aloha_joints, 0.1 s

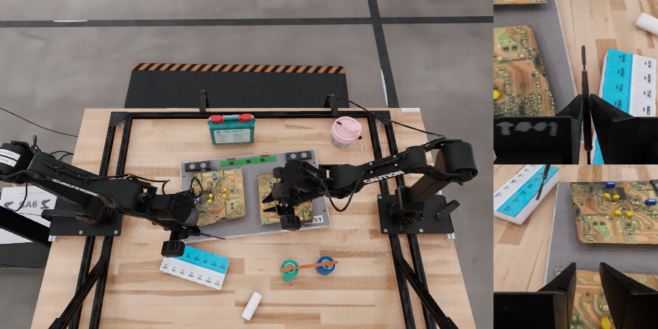R joints -3 92 43 6 -8 -7, 6 -48 89, -8 74 -67, 99 11 -1, 23. L joints -13 73 39 -22 2 -9, -73 154 98, -15 -54 -83, -99 11 11, 6. Camera -295 6 1027, 42 1 -91, 0 -100 -1
[-0.222, 1.269, 0.682, -0.375, 0.032, -0.153, 0.08, -0.058, 1.601, 0.754, 0.111, -0.133, -0.118, 0.28]

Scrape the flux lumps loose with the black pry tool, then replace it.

[-0.256, 1.236, 0.514, -0.108, 0.180, 0.063, 0.00, 0.125, 1.374, 0.633, -0.034, -0.003, 0.012, 0.28]
